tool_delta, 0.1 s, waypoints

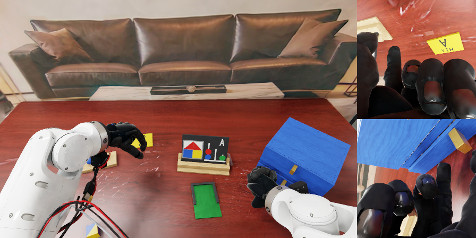R 309 571 304, 79 56 25, 43 -21 -88, 27, tips -53 -138 167, -26 -168 161, -30 -151 102, -14 -149 95, -3 -130 70. L -112 489 373, 63 76 -17, -1 22 98, 22, tips -22 140 199, -9 161 188, -1 133 118, 2 131 100, 14 126 83. Camera 616, 0 68 73, 100 0 0

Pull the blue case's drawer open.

R500499505500499500503t500500500i500500500r500500500 L500499500500500500504t501501500i500499499m500500500l500500500
